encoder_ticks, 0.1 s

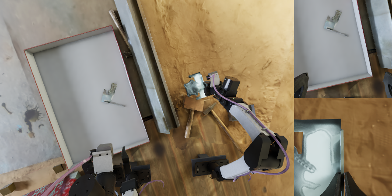R joints -8 132 75 -7 -12 -19, 484 -264 61, 45 14 -88, 24 -97 -3, 4. L joints 14 74 89 -80 7 10, 269 276 412, 44 -2 -90, 2 -100 3, 90. Camera 475 166 904, -6 -7 -100, -9 -99 8
1956,3553,2902,1966,1915,1835,4,2203,2894,3066,1140,2127,2165,90

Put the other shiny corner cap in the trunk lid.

2037,3411,2833,1931,1917,1894,0,2203,2894,3066,1140,2127,2165,90
